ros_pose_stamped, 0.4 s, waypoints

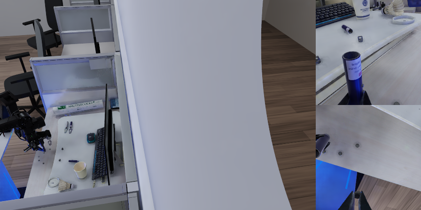R 318 -84 150, -1 0 -100, 37 -93 0, 7. L 330 -15 70, 69 -70 -17, -72 -69 -8, 12. Camera 874 -1278 1305, 13 79 -60, 99 -16 0
right_pose: {position: {x: 0.3183, y: -0.0840, z: 0.1497}, orientation: {x: 0.982, y: 0.190, z: -0.006, w: 0.000}}
right_gripper: {position: 0.0071}
left_pose: {position: {x: 0.3302, y: -0.0150, z: 0.0696}, orientation: {x: 0.692, y: -0.324, z: 0.605, w: 0.224}}
left_gripper: {position: 0.0115}

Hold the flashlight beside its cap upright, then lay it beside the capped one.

right_pose: {position: {x: 0.3255, y: -0.0460, z: 0.1482}, orientation: {x: 0.982, y: 0.187, z: -0.010, w: 0.002}}
right_gripper: {position: 0.0000}
left_pose: {position: {x: 0.3278, y: -0.0164, z: 0.0712}, orientation: {x: 0.674, y: -0.276, z: 0.633, w: 0.263}}
left_gripper: {position: 0.0000}
